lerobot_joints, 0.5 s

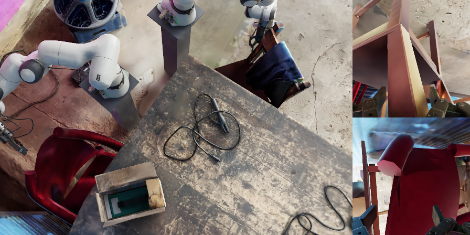R joints 30 -89 -138 -62 4 100 -40, -135 -855 -76, 91 -1 -42, -42 1 -91, 88. L joints 44 88 5 -79 -70 125 -15, 415 531 -316, 39 -60 -70, 84 54 0, 70. Camera 671 -555 2015, -15 18 -97, 75 66 0
{"right_j1.pos": 30.3, "right_j2.pos": -89.0, "right_j3.pos": -138.4, "right_j4.pos": -62.1, "right_j5.pos": 4.2, "right_j6.pos": 99.7, "right_j7.pos": -40.0, "right_grip.pos": 100, "left_j1.pos": 43.9, "left_j2.pos": 88.1, "left_j3.pos": 4.8, "left_j4.pos": -78.6, "left_j5.pos": -69.7, "left_j6.pos": 124.8, "left_j7.pos": -14.9, "left_grip.pos": 80}

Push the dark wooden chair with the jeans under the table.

{"right_j1.pos": 30.3, "right_j2.pos": -89.0, "right_j3.pos": -138.4, "right_j4.pos": -62.1, "right_j5.pos": 4.2, "right_j6.pos": 99.7, "right_j7.pos": -40.0, "right_grip.pos": 100, "left_j1.pos": 43.0, "left_j2.pos": 85.7, "left_j3.pos": 1.0, "left_j4.pos": -85.2, "left_j5.pos": -71.1, "left_j6.pos": 126.9, "left_j7.pos": -11.1, "left_grip.pos": 79}
